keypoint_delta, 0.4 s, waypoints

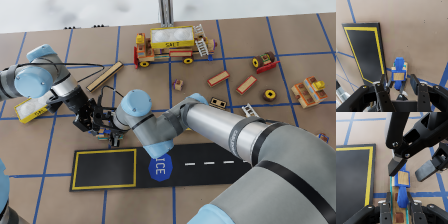R -265 788 251, -49 87 -1, -2 0 100, 31. L -308 755 267, 33 81 -48, 3 50 87, 54. Camera 807, -5 92 40, 100 6 0

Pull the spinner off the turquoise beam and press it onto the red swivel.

R500500500499500531501500470 L502508498500501502500496495
